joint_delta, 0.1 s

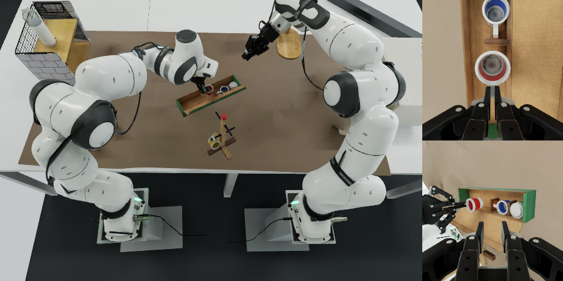R joints -4 27 17 -86 35 99 -22, 593 -126 191, -31 64 -71, 30 -64 -71, 26. L joints -14 6 -26 -123 -1 136 28, 474 70 102, 6 -11 -99, -89 -46 0, 7. Camera -203 21 1079, 40 0 -92, 1 -100 0

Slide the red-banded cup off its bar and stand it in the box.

R500500500500500500500501 L497520501478515541482493
